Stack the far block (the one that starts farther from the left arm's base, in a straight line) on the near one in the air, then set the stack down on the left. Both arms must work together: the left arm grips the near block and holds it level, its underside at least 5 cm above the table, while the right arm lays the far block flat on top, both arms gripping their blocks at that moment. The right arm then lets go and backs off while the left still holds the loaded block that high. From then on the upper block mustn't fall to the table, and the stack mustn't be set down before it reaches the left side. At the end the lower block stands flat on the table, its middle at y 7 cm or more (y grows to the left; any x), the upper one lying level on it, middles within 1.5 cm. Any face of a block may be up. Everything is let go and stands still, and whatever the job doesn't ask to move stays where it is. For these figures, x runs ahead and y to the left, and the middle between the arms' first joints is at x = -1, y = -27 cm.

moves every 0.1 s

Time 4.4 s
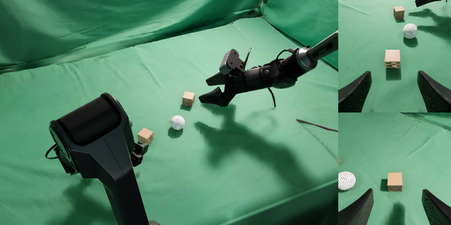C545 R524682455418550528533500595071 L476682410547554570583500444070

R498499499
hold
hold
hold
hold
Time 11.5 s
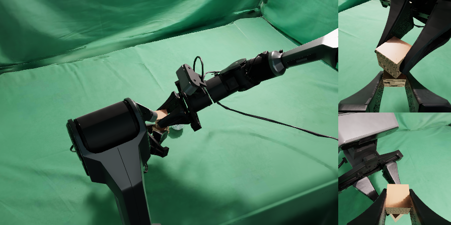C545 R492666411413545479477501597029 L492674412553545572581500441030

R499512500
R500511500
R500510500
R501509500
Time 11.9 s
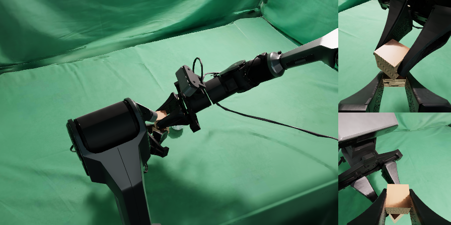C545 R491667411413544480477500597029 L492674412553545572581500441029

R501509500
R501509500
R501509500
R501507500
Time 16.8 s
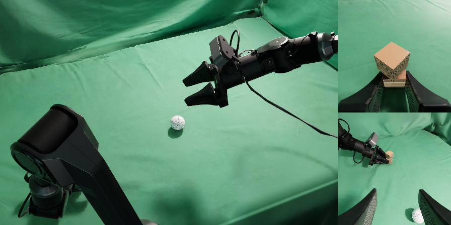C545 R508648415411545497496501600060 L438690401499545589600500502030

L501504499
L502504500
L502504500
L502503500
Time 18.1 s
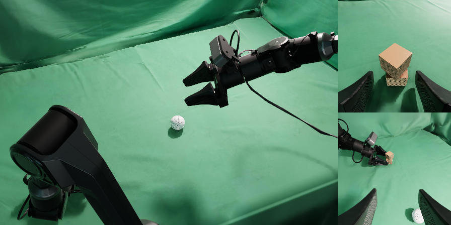C545 R508648415411545497496501600060 L437689400498544590600500503063

L504477475
L505474474
L506473474
L505475479
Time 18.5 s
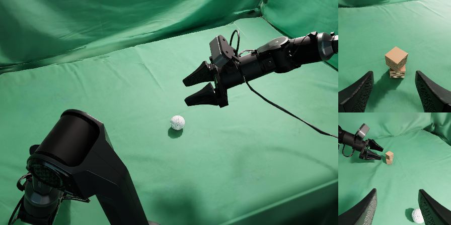C545 R508648415411545497496501600060 L437680392498545589600501502063

L506478483
L506486490
L505492495
L504496498
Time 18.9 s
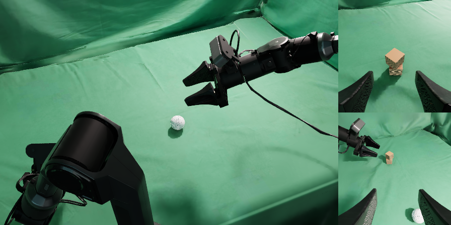C545 R508648415411545497496501600060 L437676389498545589600500502063

L503497499
L503497499
L502497499
L502498499
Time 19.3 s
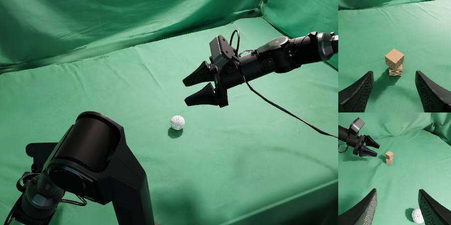C545 R508648415411545497496501600060 L438675389498545589600500502063

L502500499
hold
hold
hold
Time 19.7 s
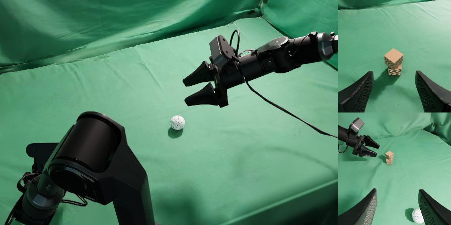C545 R508648415411545497496501600060 L438675389499545589600500502063

hold
hold
hold
hold
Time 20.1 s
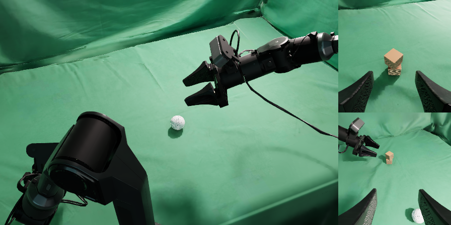C545 R508648415411545497496501600060 L438675389499545589600499502063

hold
hold
hold
hold
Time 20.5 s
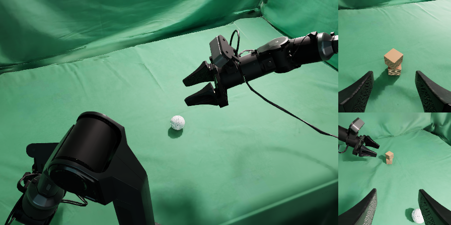C545 R508648415411545497496501600060 L438675389499545589600499502063

hold
hold
hold
hold
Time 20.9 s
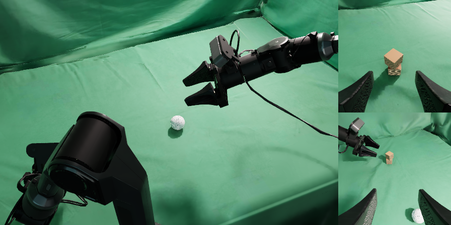C545 R508648415411545497496501600060 L438675389499545589600499502063

done
